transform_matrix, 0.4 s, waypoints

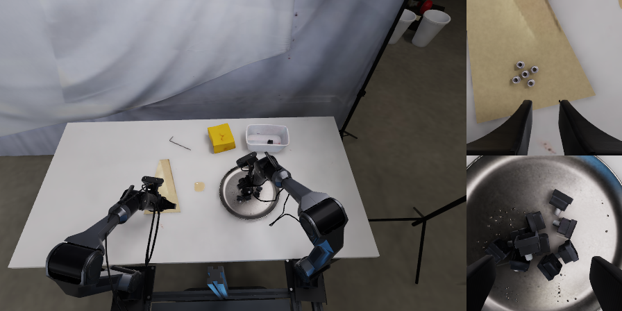R 329 -147 107, 22 10 -97, 42 -91 0, 79. L 272 223 81, 30 -8 -95, -25 -97 1, 22. Camera -117 -44 1026, 53 -3 -85, -6 -100 0
right matrix: 0.878 0.424 0.223 0.329 0.411 -0.906 0.103 -0.147 0.245 0.001 -0.969 0.107; gripper: 0.079
left matrix: 0.919 -0.252 0.304 0.272 -0.237 -0.968 -0.084 0.223 0.315 0.005 -0.949 0.081; gripper: 0.022

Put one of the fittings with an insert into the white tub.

right matrix: 0.839 0.498 0.220 0.326 0.489 -0.867 0.098 -0.142 0.239 0.025 -0.971 0.104; gripper: 0.068
left matrix: 0.919 -0.252 0.303 0.272 -0.238 -0.968 -0.083 0.223 0.314 0.004 -0.949 0.081; gripper: 0.021
